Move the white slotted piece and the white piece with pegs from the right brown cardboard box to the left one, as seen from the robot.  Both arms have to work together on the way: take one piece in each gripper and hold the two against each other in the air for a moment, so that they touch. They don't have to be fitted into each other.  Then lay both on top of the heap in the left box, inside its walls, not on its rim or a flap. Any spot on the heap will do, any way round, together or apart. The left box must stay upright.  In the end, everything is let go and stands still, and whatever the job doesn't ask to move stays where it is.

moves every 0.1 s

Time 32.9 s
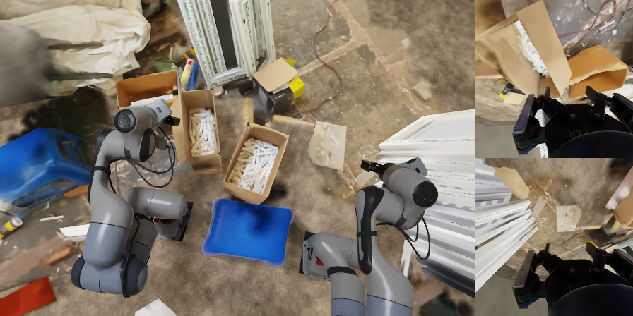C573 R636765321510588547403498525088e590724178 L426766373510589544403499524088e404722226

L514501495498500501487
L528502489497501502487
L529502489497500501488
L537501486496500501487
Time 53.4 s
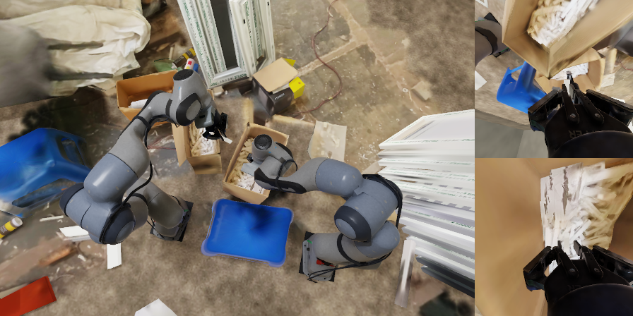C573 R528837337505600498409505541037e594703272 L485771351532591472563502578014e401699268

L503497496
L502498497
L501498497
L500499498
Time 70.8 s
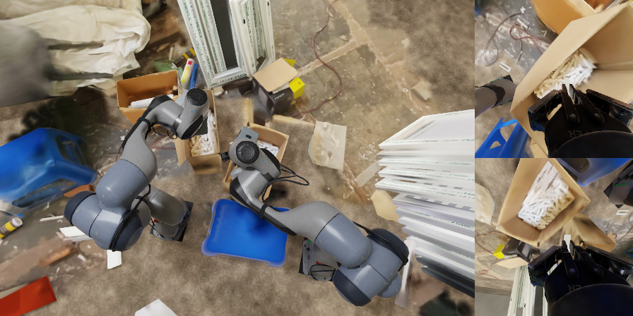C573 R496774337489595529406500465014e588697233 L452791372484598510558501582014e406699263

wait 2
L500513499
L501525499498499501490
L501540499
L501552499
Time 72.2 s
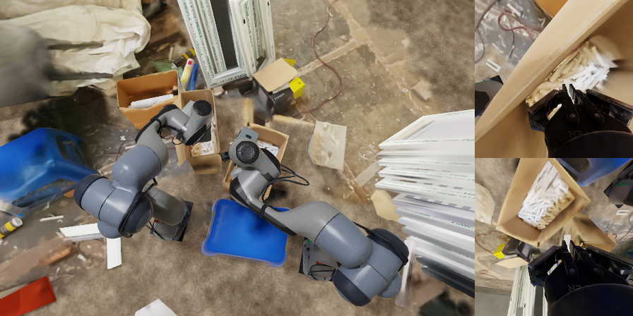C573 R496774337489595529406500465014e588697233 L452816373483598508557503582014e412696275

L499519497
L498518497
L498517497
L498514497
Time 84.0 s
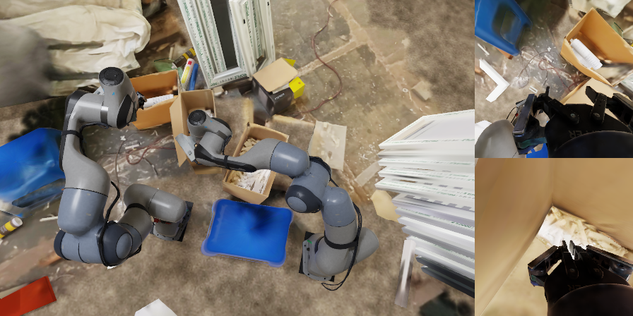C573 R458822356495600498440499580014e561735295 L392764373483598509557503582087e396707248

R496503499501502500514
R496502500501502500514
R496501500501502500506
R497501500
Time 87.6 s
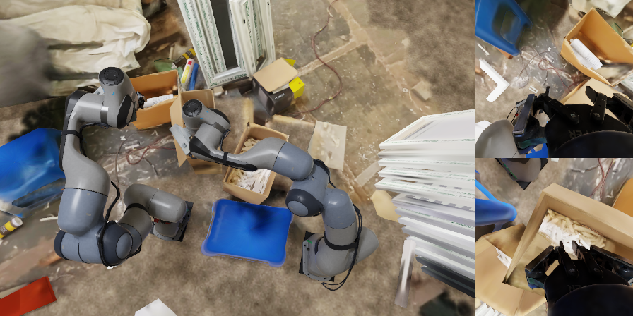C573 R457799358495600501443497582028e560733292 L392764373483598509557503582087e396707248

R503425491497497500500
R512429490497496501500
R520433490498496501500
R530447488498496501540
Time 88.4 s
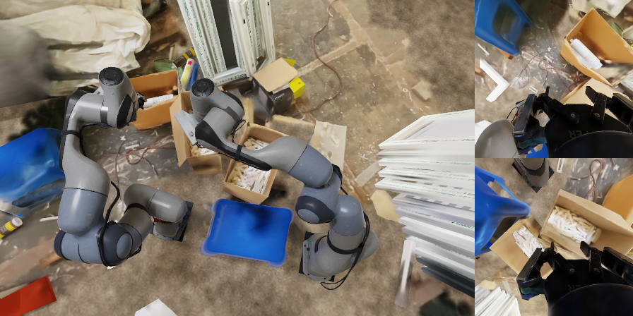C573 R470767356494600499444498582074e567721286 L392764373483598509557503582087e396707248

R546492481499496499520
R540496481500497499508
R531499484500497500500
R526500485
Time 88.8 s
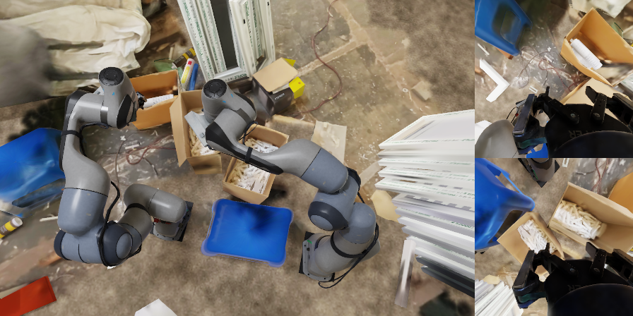C573 R480765353496600499443498582088e575713281 L392764373483598509557503582087e396707248

R522500487499497501500
R520500488
R518499490
R517499490
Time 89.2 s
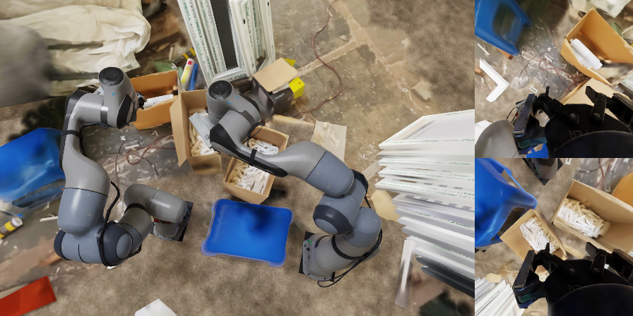C573 R484765352496600499443499582088e578710278 L392764373483598509557503582087e396707248

R516498491
R516498491
R515498491
R513498491
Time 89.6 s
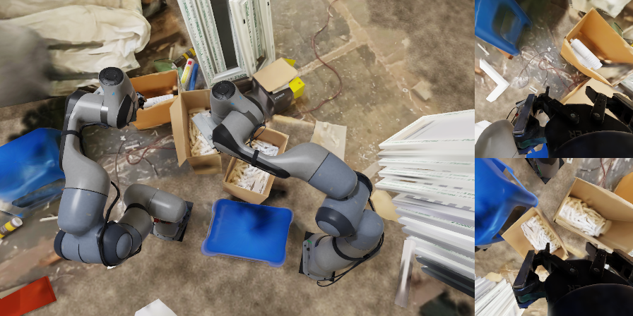C573 R486764352496600499442499582088e580709276 L392764373483598509557503582087e396707248

R510499492
R508499493
R507500493
R506500493
R506500494
R507499494
R507499494
R507499494
R506499494
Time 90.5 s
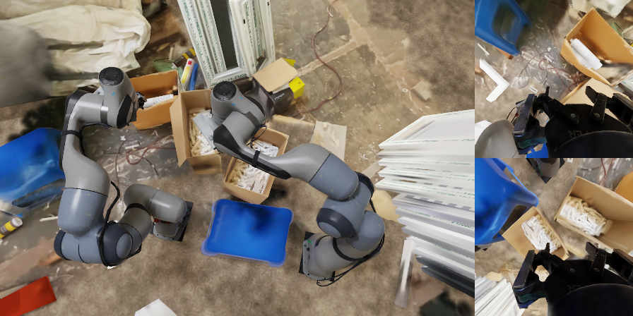C573 R487764351496600499442499582088e580708275 L392764373483598509557503582087e396707248

R506499493
R507500494
R507501494
R506502495
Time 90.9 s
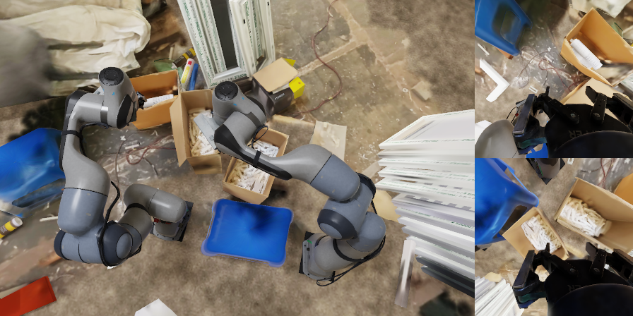C573 R487764351495600499442498581088e581707274 L392764373483598509557503582087e396707248

R505502495
R505502496
R505501496
R505501496
R505501496
R505501496
R505501496
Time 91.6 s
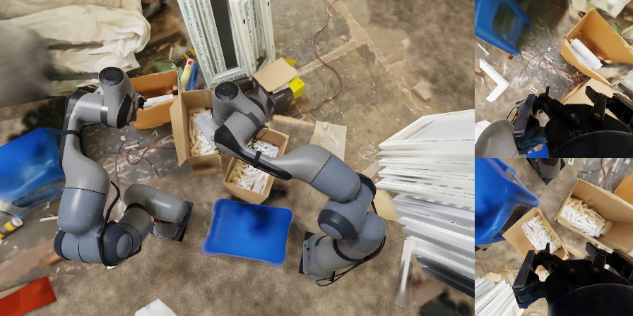C573 R487764350495600498441498581088e581707274 L392764373483598509557503582087e396707248

R505501497
R505501498
R503500498
hold
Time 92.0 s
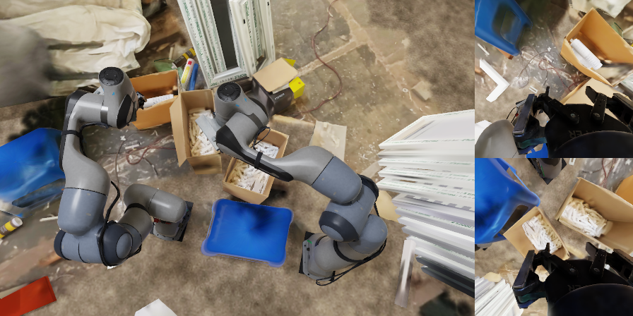C573 R488764350495600498441498581088e582706273 L392764373483598509557503582087e396707248

hold
hold
hold
hold
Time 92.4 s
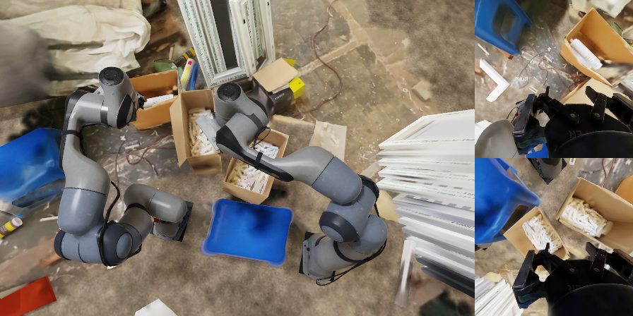C573 R488764350495600498441498581088e582706272 L392764373483598509557503582087e396707248

hold
hold
hold
hold
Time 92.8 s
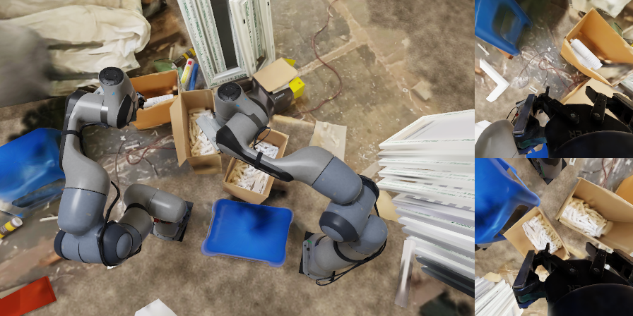C573 R488764350495600498441498581088e582706272 L392764373483598509557503582087e396707248

hold
hold
hold
hold
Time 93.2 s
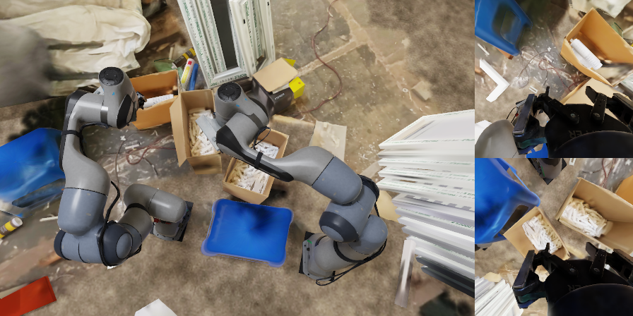C573 R488764350495600498441498581088e582706272 L392764373483598509557503582087e396707248

done
